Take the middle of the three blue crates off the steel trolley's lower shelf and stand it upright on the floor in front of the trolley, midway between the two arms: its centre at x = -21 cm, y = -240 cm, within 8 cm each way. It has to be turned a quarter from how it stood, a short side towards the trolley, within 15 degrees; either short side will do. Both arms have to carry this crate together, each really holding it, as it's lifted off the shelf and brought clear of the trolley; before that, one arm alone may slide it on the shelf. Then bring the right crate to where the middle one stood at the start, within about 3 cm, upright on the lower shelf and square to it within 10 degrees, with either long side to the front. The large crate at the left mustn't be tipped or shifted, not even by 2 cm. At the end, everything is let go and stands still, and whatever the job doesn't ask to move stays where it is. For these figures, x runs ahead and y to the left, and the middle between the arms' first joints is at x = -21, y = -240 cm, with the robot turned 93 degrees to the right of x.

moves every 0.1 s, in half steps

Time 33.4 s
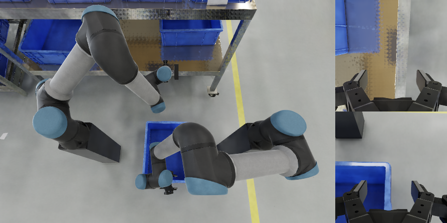C568 R514797250565576498498500400062 L500742429502576564502564424068

L589404703518496506500
L579420703514496506500
L569434705512498506500
L551454703508498504500
L539470703506498504500
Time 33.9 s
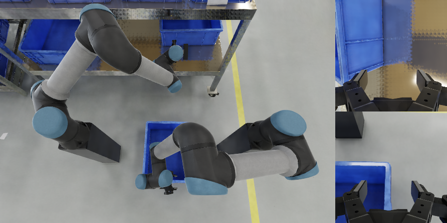C568 R514797250564576498498500400062 L512730457500572570502570428068

L525484690
L517494676
L510500642
L506504610
L503506572
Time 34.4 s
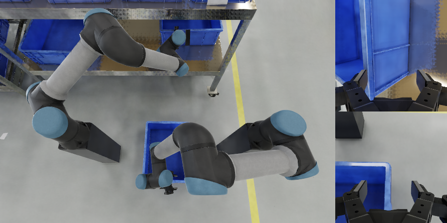C568 R515798250565576498498500400062 L516727484498570571502571430068

L501506542
L500508522
L498508510
L498508504
L498506498
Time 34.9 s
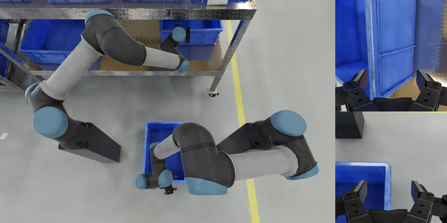C568 R515798250565576498498500400062 L516728489498571571501571429068

L500504496
L500500496
L500500496
L500500496
hold
L502498498
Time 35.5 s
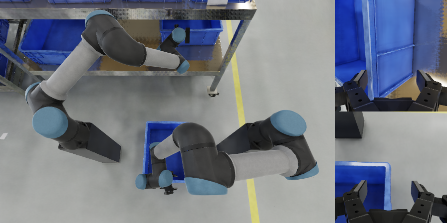C568 R515798250565576498498500400062 L515729488498571570501570429068

L502496498
L502494500
L502494502
L502494502
L500494502
L500496512
L500500520
L499508544
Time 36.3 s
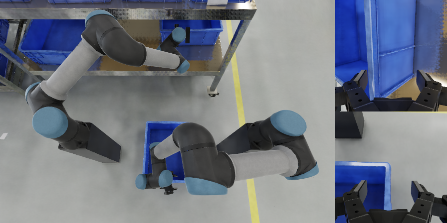C568 R515798250565576498498500400062 L516728489498571571501571429068

L499518566
L497532582
L497540594
L495546586498498502492
L493548576498498502492
